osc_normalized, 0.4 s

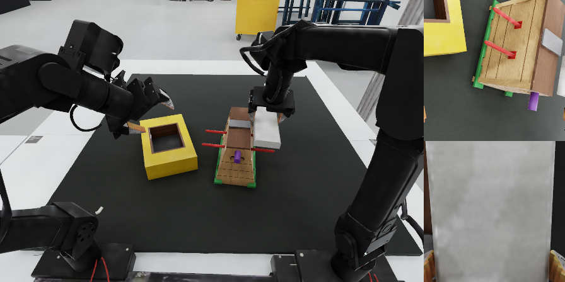R 338 -141 187, 28 1 -96, -10 -99 -4, 68. L 222 142 264, 55 -46 -70, 15 -77 63, 89. Camera -208 -4 563, 76 3 -65, 4 -100 0

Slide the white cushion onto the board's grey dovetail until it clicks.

[0.003, 0.002, 0.003, -0.002, 0.005, 0.000, 0.40, 0.000, 0.000, 0.000, 0.000, 0.000, 0.000, -0.99]
